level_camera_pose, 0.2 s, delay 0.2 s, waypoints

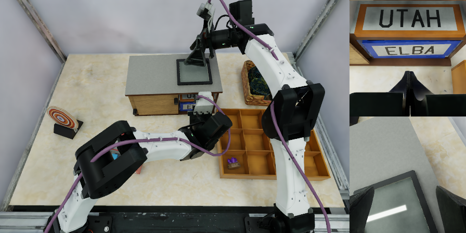R 43 499 549, -93 31 21, 27 16 95, 87. L 73 655 387, -3 34 94, 100 -1 4, 0. Camera 709, -2 87 50, 100 2 0
R511625387407531521527516595087 L518664347497534594600499504000

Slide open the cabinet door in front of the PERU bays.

R511625387407530522527515595087 L516664351496535594600501504000
